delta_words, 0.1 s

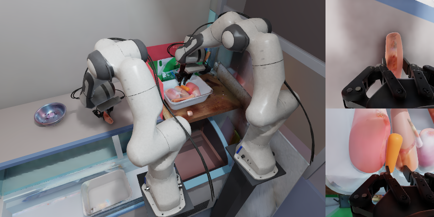R 135 889 1152, -12 99 -7, -87 -14 -48, 36. L -364 963 903, 0 100 0, -76 1 -65, 39. Camera 1422, 0 70 71, 100 0 0

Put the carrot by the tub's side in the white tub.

R left 2 away 2 tipaway 0 close 1 L tipaway 0 close 39
